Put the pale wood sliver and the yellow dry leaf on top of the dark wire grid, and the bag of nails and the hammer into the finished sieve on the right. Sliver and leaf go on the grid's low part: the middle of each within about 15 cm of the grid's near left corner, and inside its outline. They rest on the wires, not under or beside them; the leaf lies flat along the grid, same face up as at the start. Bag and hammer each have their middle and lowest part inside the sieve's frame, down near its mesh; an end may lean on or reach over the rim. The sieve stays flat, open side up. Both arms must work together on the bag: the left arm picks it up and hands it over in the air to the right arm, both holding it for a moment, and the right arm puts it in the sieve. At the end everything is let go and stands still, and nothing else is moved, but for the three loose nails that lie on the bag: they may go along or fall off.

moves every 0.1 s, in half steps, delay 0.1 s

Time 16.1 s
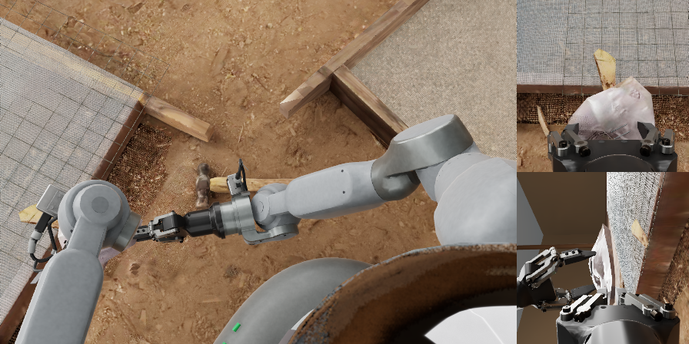C572 R434769311402502481501600502011e568702322 L420766312467594513542502591081e427680214

L500500500500500500516
L498480494500500500512
L497460490e475472490
L481462466501500502487e464468465
L466476442501500502494
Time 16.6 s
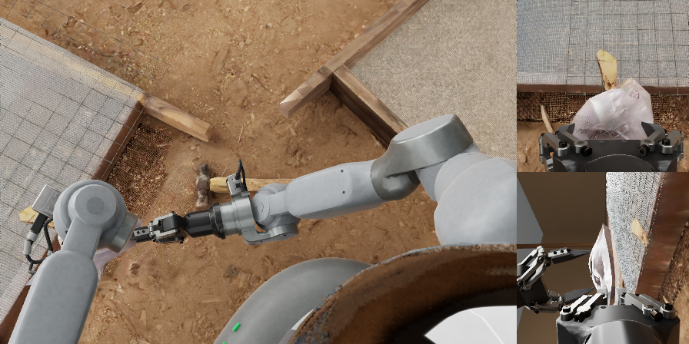C572 R434769310402502480502600502011e569702322 L419761310467594514543502590094e425678212

R516498518499508498490 L464532418500484500487
R532496534497514497490 L465570419500468500487
R559496560495522494490 L472592416499458498487
R571478592492530497490 L460600405496448498487
R579472604493532495490 L463610411494452500487
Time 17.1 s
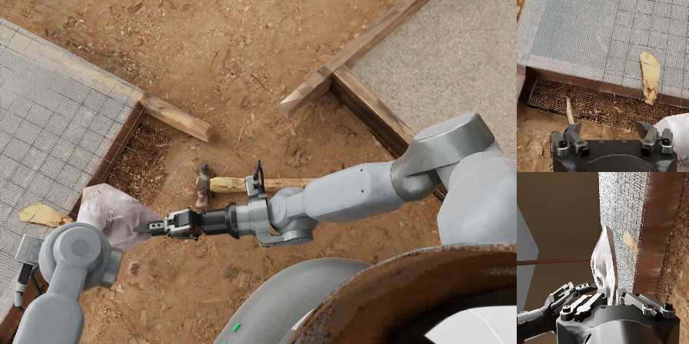C572 R442769317400505492505600498011e578700322 L411773292465593507520500598075e424681200

R590488599492534491490e593468491 L471606435497462500487
R595488595492534491490e592468484 L481604453500476500487
R593482599492536494490 L484602463498486501487
R596482597493536492490 L490576477497494500487
R601486590492536491490 L494552487497498500487
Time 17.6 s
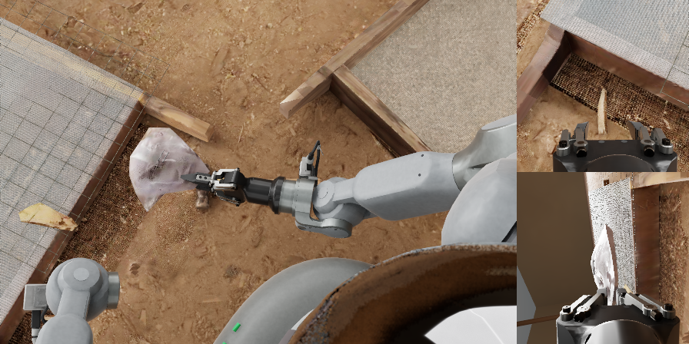C572 R465766342403512523510599487011e599691321 L406799279465594497495501600054e431689198

R605488579492534491490 L493524492498498501491
R606488577492534491490e564460479 L499508496500500500495
R608490573491534492490e562462471
R611490576491536492490
R613490569493536492490
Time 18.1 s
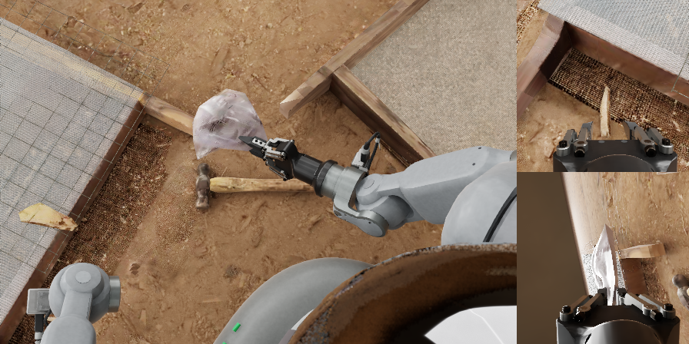C572 R493765361417524551512596474011e615681316 L405804278465594497495501600043e433691200

R614492562493536492490e553470454
R617498553492534491490e553476436
R619496556492538491490
R619496553492536494490
R619498543492534494490e538482428
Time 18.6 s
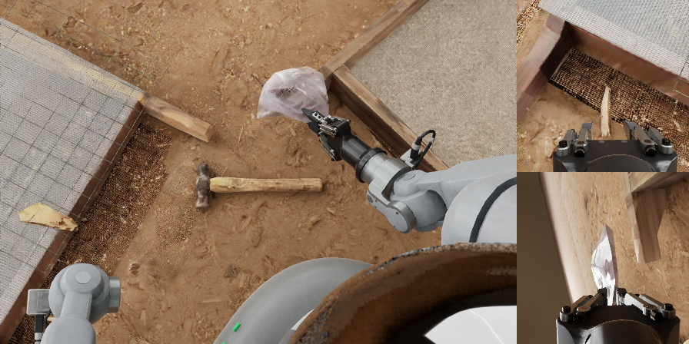C572 R525766375441535572509592463011e627673306 L405804278465594497495501600043e433691199

R625502540492534491490e535492409
R630500541492538494490
R630500541493538492490
R626502539492536491490e512502421
R626504536491534492490e505512408
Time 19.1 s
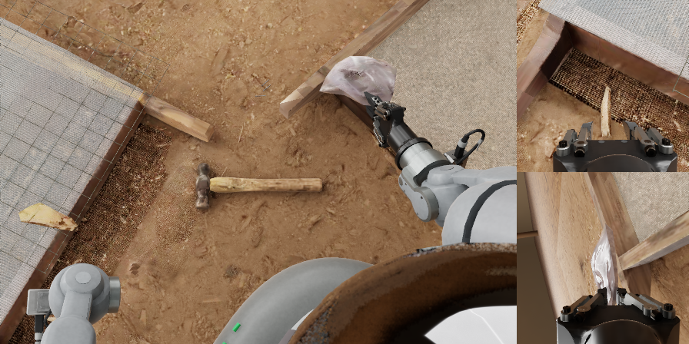C572 R556768384468546583504588453011e634669291 L405804277465594497495501600043e433691199

R636500539492538494490
R635502537492538491490
R630502538494536490490e487524442
R632504537492536491490e478536437
R641504535492540494490
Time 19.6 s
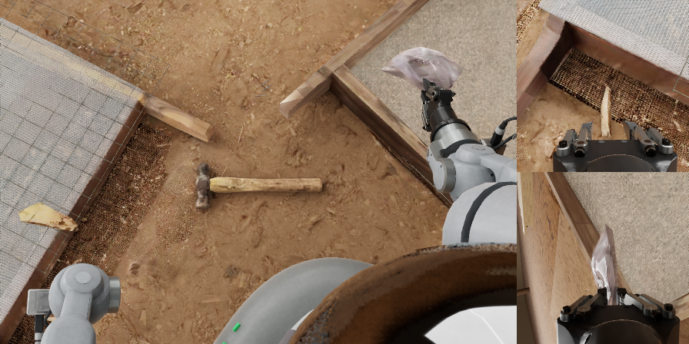C572 R588770392498554584495584446011e633672276 L405804277465594497495501600043e433691199

R635514537493534492490
R628526538495530491490e467548489
R609558535496520493490e451568489
R599584529499516498490
R584594515496510498490
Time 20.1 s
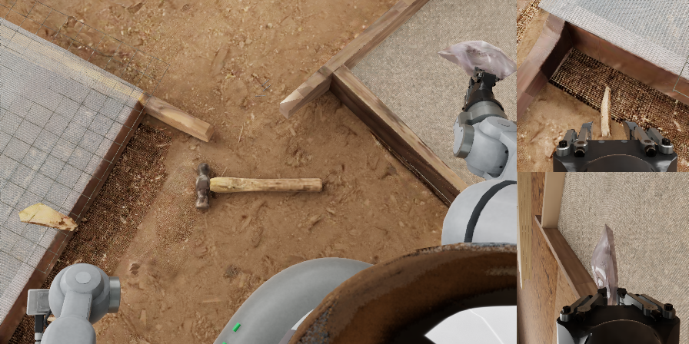C572 R617778402521557579485582444011e626683272 L405804277465594497495501600043e433691199

R564582513497504497490e446556514
R538560510e446552502
R530546498498506501490
R522536495
R510526499
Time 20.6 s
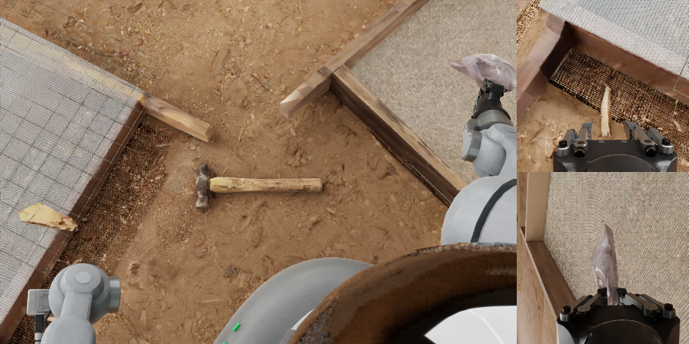C572 R627794405523559578484581444011e615694275 L405804277465594497495501600043e433691199

R503514500e478518495
R503508497e482514492
R507502496
R509502498
R506500500
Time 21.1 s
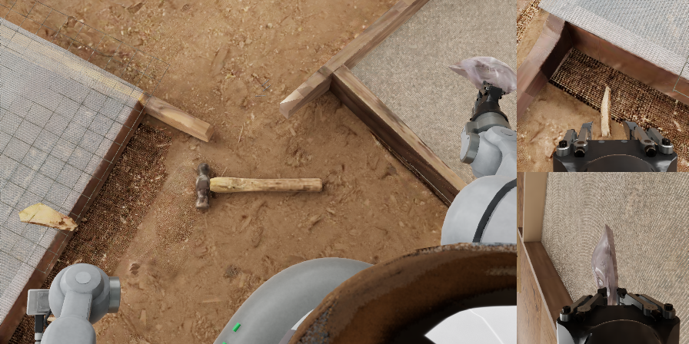C572 R627797405523558578485581444011e612697275 L405804277465594497495501600043e433691199

R504500499
hold
hold
R503500500500500500540
R502500499500500500540
R502500499500500500540
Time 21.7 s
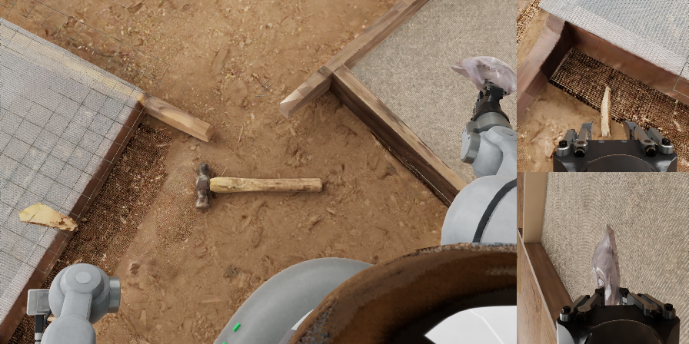C572 R628797405523558578484581444027e612697275 L405804277465594497495501600043e433691199

R500500500500500500523
R494500481500500500510e492506478
R489500462e493504461
R481502445
R482498439
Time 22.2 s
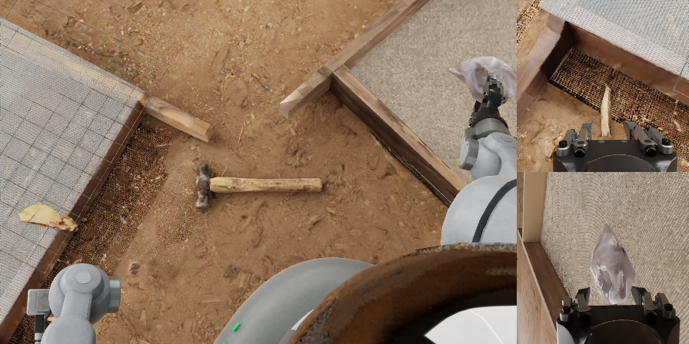C572 R626797400523558578484581444059e612696270 L405804277465594497495501600043e433691199

R480470449500488494500
R481448456501476489500
R480416467501462480500
R475394474503452476500e587392472
R457402481502448475500e582392490
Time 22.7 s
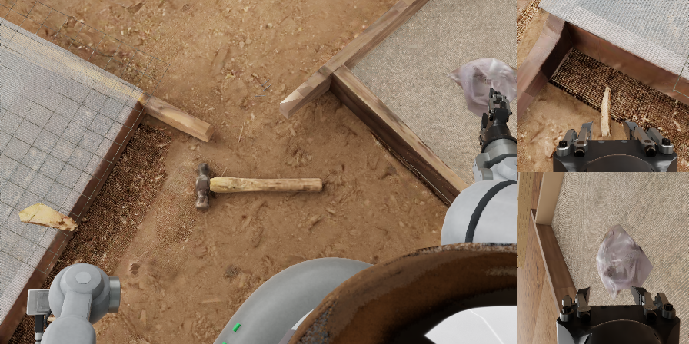C572 R624784388514556582505582443059e621685258 L405804277465594497495501600043e433691199

R437418485502446475500
R403448486503446476500
R391470483502448475500
R372488483500446476500
R371492485500446476500
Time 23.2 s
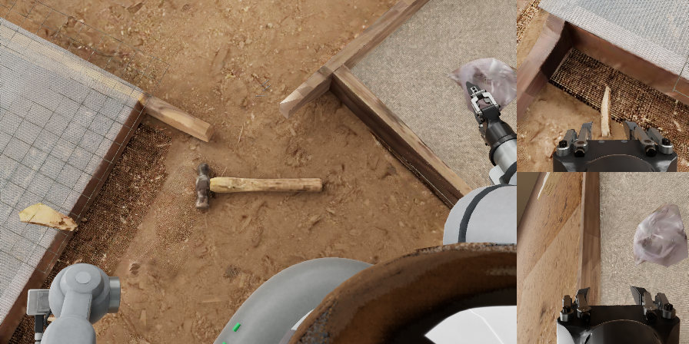C572 R604768384488554584549576458059e635665261 L405804277465594497495501600043e433691199

R369496483500448476500e517478554
R368496482502448475500e513482558
R368496482502448475500
R368496482500448476500
R368494482500446476500
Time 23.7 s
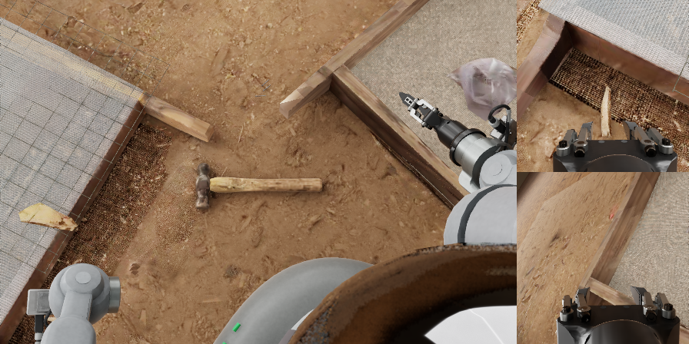C572 R572767380465558573579561489059e639659276 L405804277465594497495501600043e433691199

R367494480502446475500
R368494479502446475500e489490594
R367494480502446475500e480496596
R381498478505446478500
R390502473506444479500
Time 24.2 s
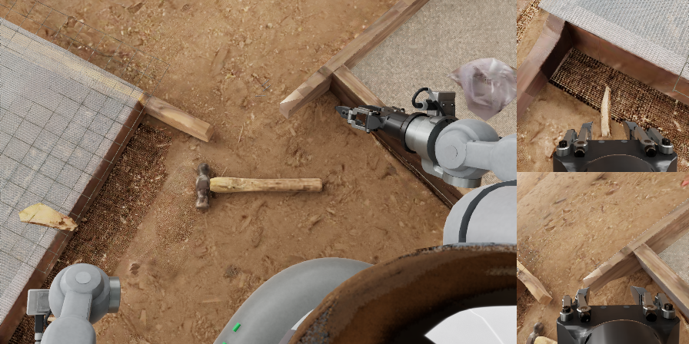C572 R541767376450568554586540530059e637656300 L405804277465594497495501600043e433691199

R412514468509446479500
R420516466511446482500
R434524460511446482500
R442528460511444482500
R448530461513444484500
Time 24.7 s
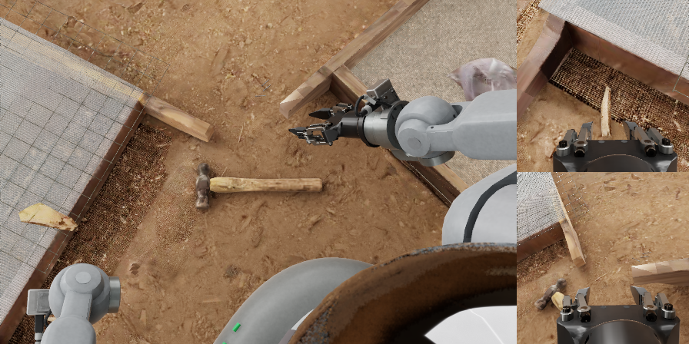C572 R518770367440573533566522572059e628656320 L405804277465594497495501600043e433691199

R453532461513446484500e466520534
R457540456511448485500e467532523
R455542457512448487500
R454562453512448487500
R451578450512450487500
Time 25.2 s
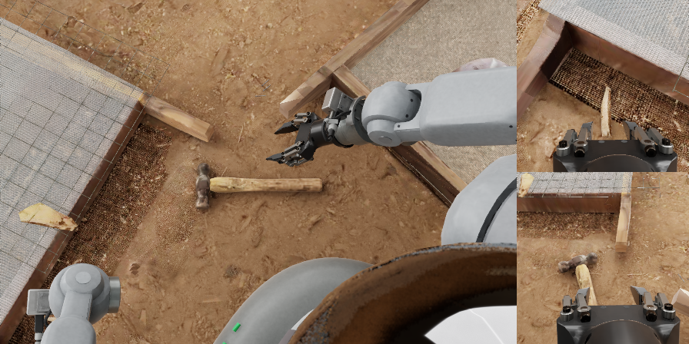C572 R504778357438578512523504597059e619663329 L405804277465594497495501600043e433691199

R460594453506464489500
R465600459503476495500
R481584472500490497500
R490560479
R497530490
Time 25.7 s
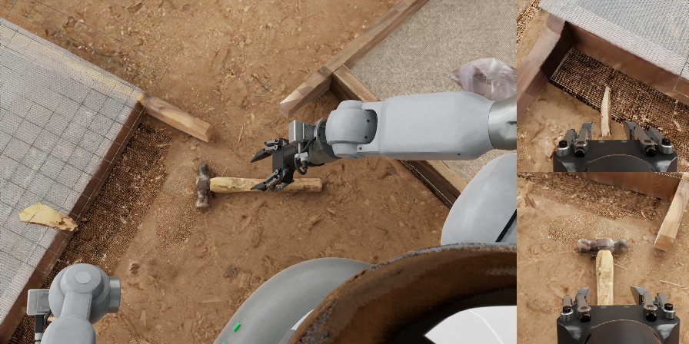C572 R495798349441581502499497600059e607679328 L405804277465594497495501600043e433691199

R500512494
R500502497
R500502497
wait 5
R499504498500498494500 L496504498
R496508498499500490500 L493508498
R492510499499500490500 L490510498
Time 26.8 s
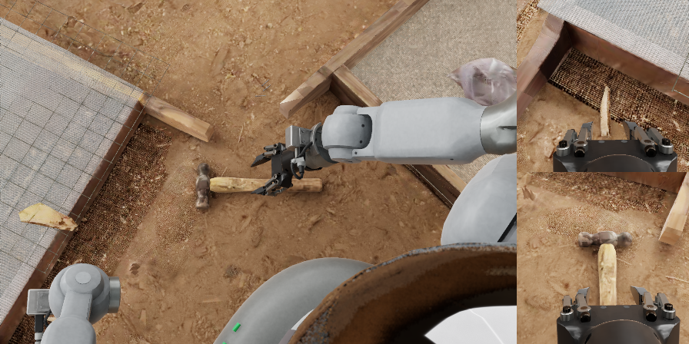C572 R495801349444583501498497600059e605682327 L404804278465594497495501600043e433691199

R489510496501500489500 L490510498
R493508495501500492500 L496506501
R490506495499500493500 L497504503
R493510495499500490500 L494506502
R492506497500500494500 L496506501
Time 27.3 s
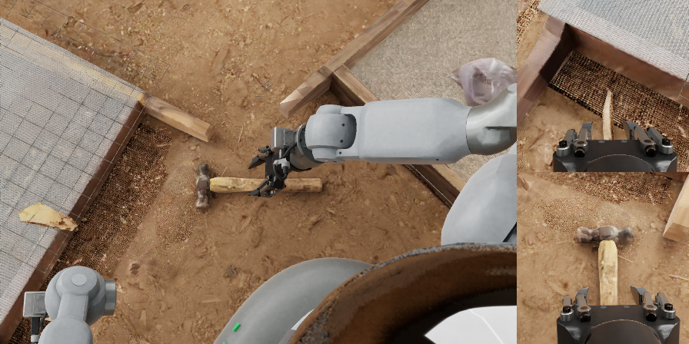C572 R494804348452588501498498600059e601684328 L402806277465594497495502600043e433691200

R495510497499500493500 L496506501
R497514500500500487500 L494506502
R494508500501500492500 L497506503
R493508495499500493500e481500514 L496506501500502500500
R497512497501500489500e473500518 L494506502
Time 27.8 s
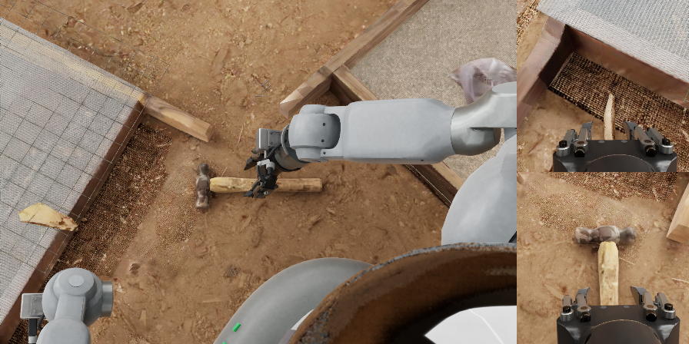C572 R492806348459591501498498600059e596687329 L401807276465594497496502600043e434691200

R496508501501498492500 L494504502
R499510498499500493500 L493506501
R500512497499500490500 L493508504
R495510497500500494500 L494508502
R496508498 L498506501
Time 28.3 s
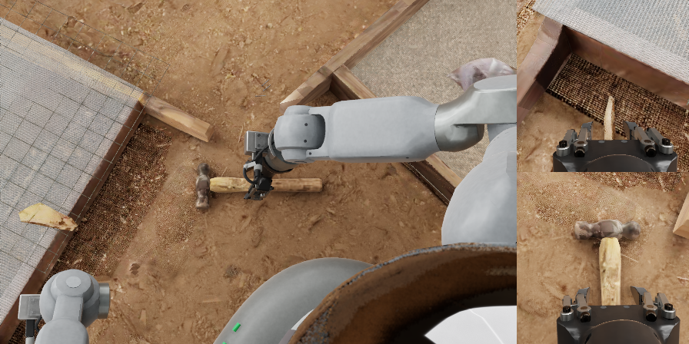C572 R491809348466594501498498600059e591687332 L399809276465594497496502600043e434691201

R502508499e492490515 L501506504
R503506500e493486519 L501506504
R508502503 L501506502
R510502505 L501506502
R504500505 L503508500
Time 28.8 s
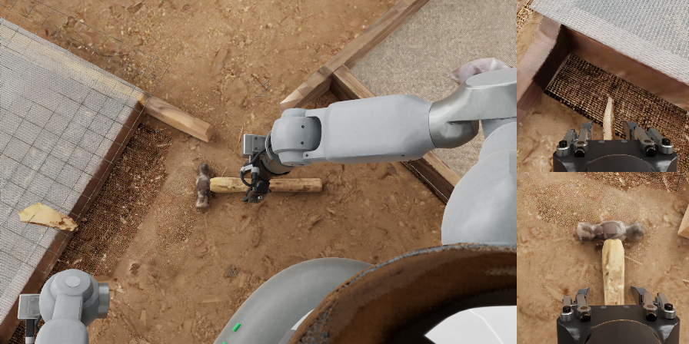C572 R490810346466594501498498600059e589687334 L399810276465594497496501600043e434691202

R503500503 L504508502
R503500503e495488515 L503508500
Re493486519 L501506502
R500500500500500500500 L500500500
R500500500500500500500
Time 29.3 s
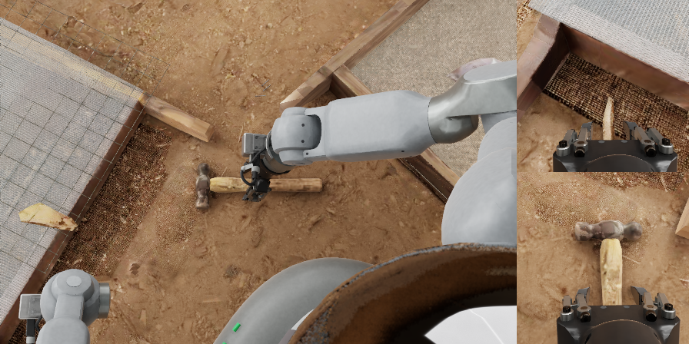C572 R491810347466594501498498600059e588685335 L399811277465593497496501600043e435692202

hold
hold
R499500498500500500460 L500502500500500500494
R499500498500500500460 L500502500500500500494
R498498501500500500460 L501500502500500500487
R499498498498500501469 L501500502500500500487
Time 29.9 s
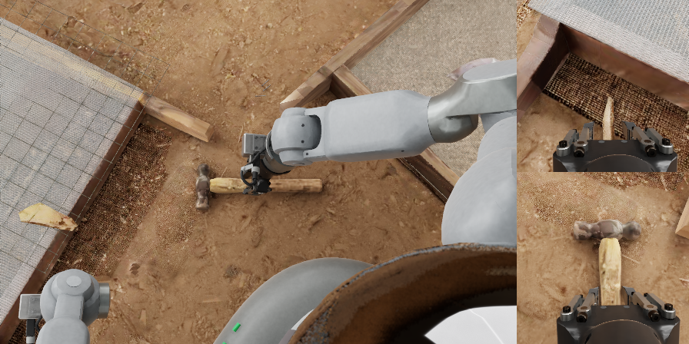C572 R491810347467594502498498600032e588685336 L399811277465593497496501600037e435692202

R499500498500500500469 L500500500500500500487
R498500501500500500469 L500500500500500500487
L501500502500500500487
L500500500500500500488
L500500500500500500490
